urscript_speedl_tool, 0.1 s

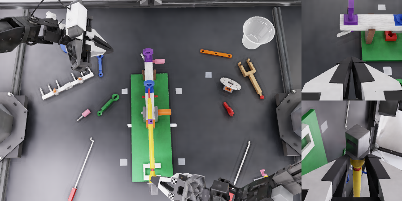R 9 689 6, -90 37 23, -39 -92 -2, 17. L -128 676 347, 82 58 2, 4 -1 -100, 0. Camera 800, -1 96 29, 100 1 0

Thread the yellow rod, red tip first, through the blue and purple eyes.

speedl(in_tool([0.000, 0.000, 0.000, 0.00, 0.00, 0.00]), a=5) # right
rq_move(255) # right
speedl(in_tool([0.000, 0.000, 0.000, 0.00, 0.00, 0.00]), a=5) # left
rq_move(255) # left
